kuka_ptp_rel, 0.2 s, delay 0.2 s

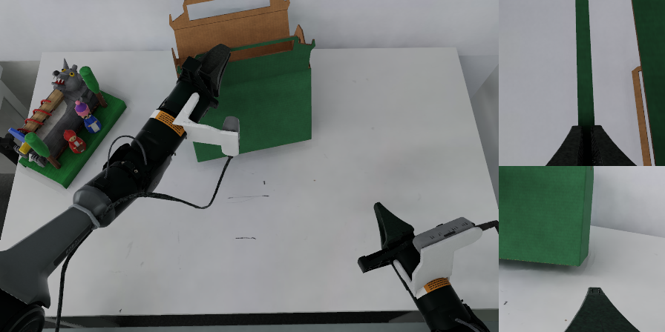R joints 20 50 0 -1 -35 0, 238 -204 163, 92 37 -15, 37 -93 0, 0. L joints -28 93 -59 8 -35 86, 443 51 304, 86 -50 10, 12 2 -99, 9. Camera 4 -3 850, 42 1 -91, 0 -100 -1

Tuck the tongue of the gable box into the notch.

R: PTP_REL {A1 0.42, A2 -0.14, A3 -0.18, A4 0.91, A5 0.37, A6 -0.67}
L: PTP_REL {A1 -2.61, A2 -1.62, A3 3.43, A4 -4.10, A5 -1.89, A6 3.59}
L: GRIP(0.0)
